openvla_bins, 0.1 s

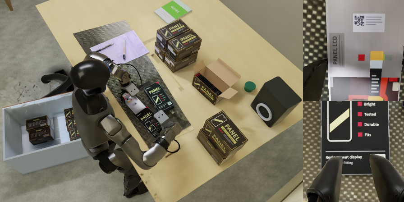R 42 135 1309, -37 6 93, 77 -53 34, 27. L -117 -15 1431, 19 71 68, -75 55 -36, 72. Camera 1239, 1 -51 -86

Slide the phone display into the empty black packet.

130 131 129 125 131 126 83 128 128 128 128 128 128 97
